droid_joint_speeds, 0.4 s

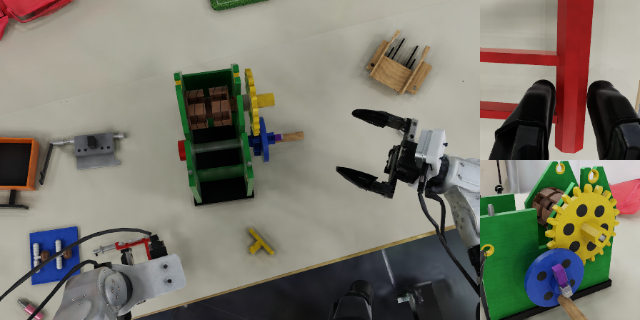R joints -12 -55 -2 5 62 -6 60, 298 -172 162, 55 83 11, 83 -55 -1, 81. L joints -108 92 -113 -39 -40 40 -37, 200 171 49, 6 -17 -98, -100 0 -7, 15. Camera 149 32 835, 24 -7 -97, -27 -96 0

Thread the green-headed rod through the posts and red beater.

[0.00, 0.00, 0.00, 0.00, 0.00, 0.00, 0.00, 0.00, -0.31, -0.08, 0.17, -0.15, -0.17, 0.31, -0.18, 1.00]
